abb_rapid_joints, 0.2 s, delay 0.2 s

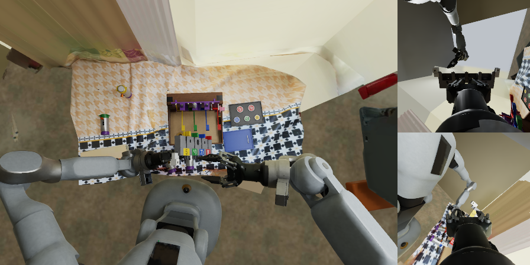R joints 74 30 -124 115 56 45 -38, 329 -55 414, -12 95 -30, 73 28 62, 75. L joints 1 -39 96 -105 29 2 -71, 376 -19 319, 33 -82 46, 9 -46 -88, 13. Camera 364 -40 1082, 10 2 -99, 18 -98 0
T_ROB_R: MoveAbsJ [74.2,30.3,-123.8,114.8,56.4,44.9,-37.8], vmax, fine, tool0;
T_ROB_R: g_MoveTo 74.7;
T_ROB_L: MoveAbsJ [0.6,-38.9,96.2,-105.0,29.1,2.2,-71.3], vmax, fine, tool0;
T_ROB_L: g_MoveTo 13.3;

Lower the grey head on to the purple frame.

T_ROB_R: MoveAbsJ [52.0,36.6,-115.9,100.2,85.2,41.9,-59.0], vmax, fine, tool0;
T_ROB_R: g_MoveTo 75.8;
T_ROB_L: g_MoveTo 0.0;
